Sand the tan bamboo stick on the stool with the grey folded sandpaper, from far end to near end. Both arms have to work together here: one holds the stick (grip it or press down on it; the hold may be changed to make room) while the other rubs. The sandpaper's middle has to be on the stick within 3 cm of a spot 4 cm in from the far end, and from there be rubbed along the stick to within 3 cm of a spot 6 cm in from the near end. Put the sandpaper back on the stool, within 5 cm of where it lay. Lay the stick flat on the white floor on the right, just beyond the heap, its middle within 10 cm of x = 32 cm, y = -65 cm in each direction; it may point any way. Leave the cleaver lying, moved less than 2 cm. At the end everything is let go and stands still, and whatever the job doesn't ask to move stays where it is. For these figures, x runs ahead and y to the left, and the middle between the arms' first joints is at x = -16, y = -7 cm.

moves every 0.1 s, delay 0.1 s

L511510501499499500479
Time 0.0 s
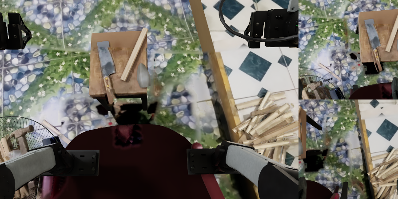C574 R567605317498589546600501502098 L420604316499588547600501500098

L523521501499498499479
L539535501498496499490
L547540499499494498500
L550543498499491498500
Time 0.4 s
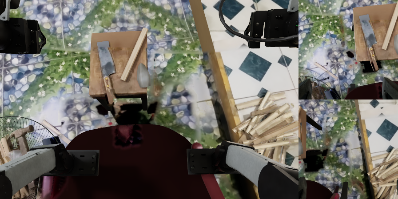C574 R567605317498589546600501502098 L430614317501590544600501498078

L548545499498489498500
L548546500498487498500
L548546501498487498500
L548549502497487499500
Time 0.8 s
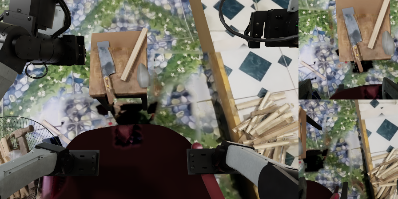C574 R567605317498589546600501502098 L449629317502591542600498500078

L548552502496487499500
L548552502497487499500
L548552502497487499500
L546554503497488499500
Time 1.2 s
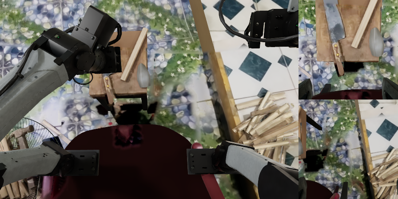C574 R567605317498589546600501502098 L465645318500592538600497505078

L545556504497489499500
L541559505497490499500
L539561506497490499500
L530559508497491499500
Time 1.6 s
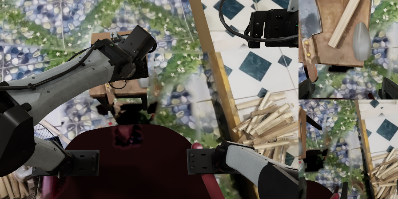C574 R567605317498589546600501502098 L484666320499594534599496514078

L525555510498492499500
L518542513499494498500
L514532514500495498500
L512515512501497497500
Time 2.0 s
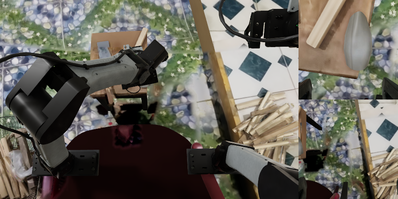C574 R567605317498589546600501502098 L490685321496595529598498520078

L510504510502498497500
L509497508502499497500
L508496508502499497500
L508496508502499497500
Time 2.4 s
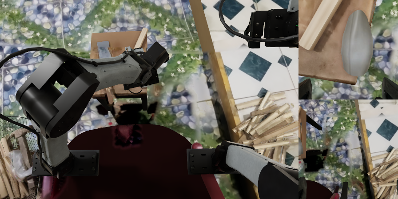C574 R567605317498589546600501502098 L491689322495596529597498522078

L508496508502500497500
L507497506
L503500503
hold
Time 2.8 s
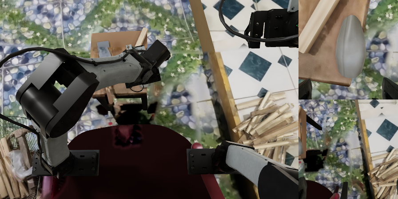C574 R567605317498589546600501502098 L493688324498595531597495523078

hold
hold
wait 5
L502512504500499501500
L503524507500498501500
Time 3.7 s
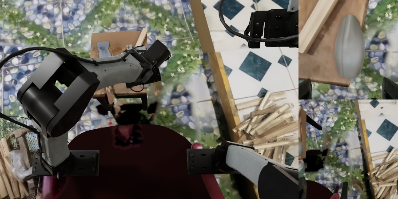C574 R567605317498589546600501502098 L493689324498595531597495523078

L501523505
L497522503499497502500
L498518506
L498518507
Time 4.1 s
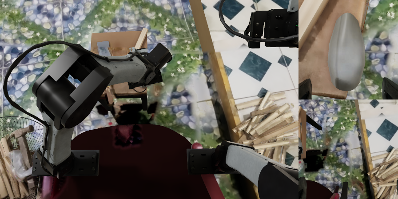C574 R567605317498589546600501502098 L495697326498595530597495523078

L495517505
L495512504
L497509505
L497508505
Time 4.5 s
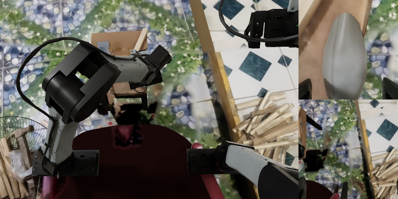C574 R567605317498589546600501502098 L495702327497595530597496524078

L496508505
L495509503
L495509503
L496508503
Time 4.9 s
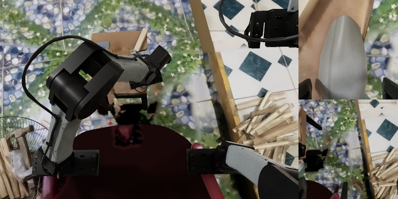C574 R567605317498589546600501502098 L495704329497595530597495524078

L496506503
L496503502
L495502501
L495502500
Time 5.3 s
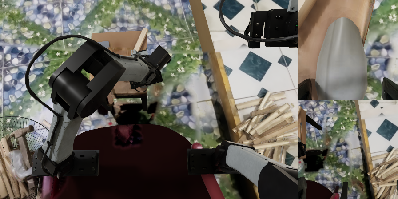C574 R567605317498589546600501502098 L495706329497595531597495525078

L495502500
L495502500
L495502500
L496502499
L497502499
L497502498
L497502498
R493511501502499500460 L497504498499499501468
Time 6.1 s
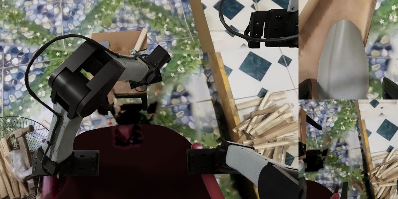C574 R567605317498589546600501502098 L495706330497595531597495525078

R486521502505499501460 L496505497499499501468
R478528500507498501478 L498505497499500501485
R474526497509499501500 L499504496499500500495
R473527497509500502500 L500504496499500500495
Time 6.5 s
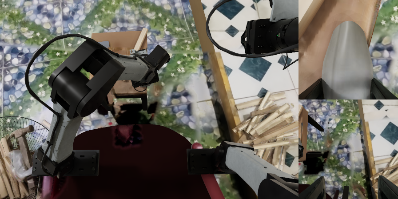C574 R562614319496587550600501506057 L494706330496595531597496525052

R482518497506501502500 L500504496499500500495
R484520498506502502500 L499504496499500500505
R481522501509501501500 L499504496
R476528499509501502500 L499504496
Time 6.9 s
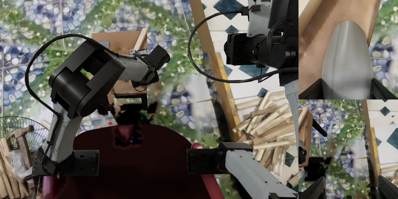C574 R556622319495583555600501507056 L494706330496595531597496525052

R484519498506502501500 L499504495
R485519499506502502500 L503492500501500498500
R483521502509502502500 L508479505504500496500
R478528500509501502500 L512467510506500493500
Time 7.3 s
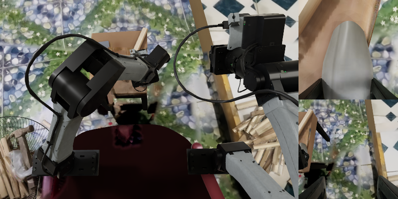C574 R548633319493578562599502510056 L494706330496595531597496525052

R485520498505502501500 L512466511506500493500
R486519499506502501500 L513459518506503494500
R483520503509502502500 L513455524505506495500
R479528501509501502500 L514452530504508496500
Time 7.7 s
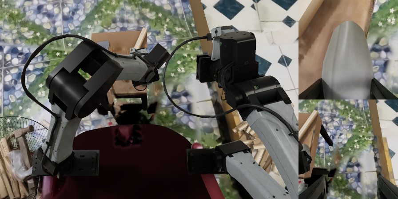C574 R542641320491574566599501512056 L494704331497595532597494525052

R487521499505502501500 L517453530506507494500
R486520500505502501500 L515458536506509494500
R481522503508502501500 L511465539504511495500
R476531501507501501500 L508467547504512496500
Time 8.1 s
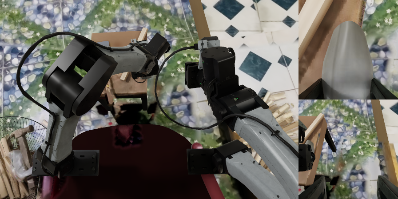C574 R536650320489568572599502514056 L495699336498595531598495519052

R486525499503503500500 L506476536503510497500
R486522500504503500500 L504486529501511499500
R480520504508502502500 L503489529499512500500
R474527502508501501500 L504486538500513500500
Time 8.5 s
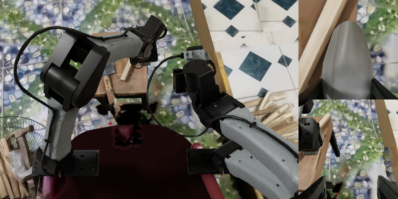C574 R528659321487563577599501516056 L495694348503594533599493512052

R485523498503502499500 L504484532502510499500
R484521499504503499500 L504483533502511498500
R477517503508503502500 L504484533501512499500
R472524502508502501500 L504484540501513499500
